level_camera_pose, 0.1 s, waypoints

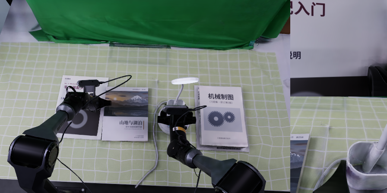R 127 884 314, 4 51 86, 100 -3 -3, 70. L -191 931 345, 14 95 28, 99 -13 -2, 0. Camera 949, 1 93 38, 100 -1 0
R532721328504551586600497497070 L452733336514595528599487498000

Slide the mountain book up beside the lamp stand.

R532710329504551586600498496029 L454733336514595528599486498000
